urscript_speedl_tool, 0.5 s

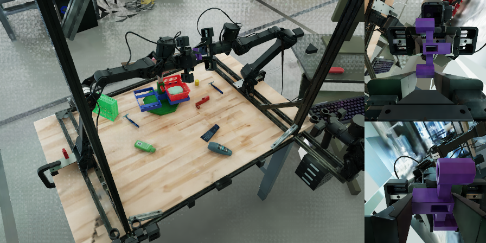R 62 687 1029, -81 -18 -56, 14 87 -48, 38. L 69 680 986, 81 18 56, -14 -87 48, 26. Camera 1036, 0 74 67, 100 0 0

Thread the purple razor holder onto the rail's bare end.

speedl(in_tool([0.001, 0.000, 0.001, -0.01, 0.01, 0.01]), a=5) # right
rq_move(255) # right
speedl(in_tool([0.001, 0.000, 0.000, -0.01, 0.01, 0.01]), a=5) # left
rq_move(255) # left
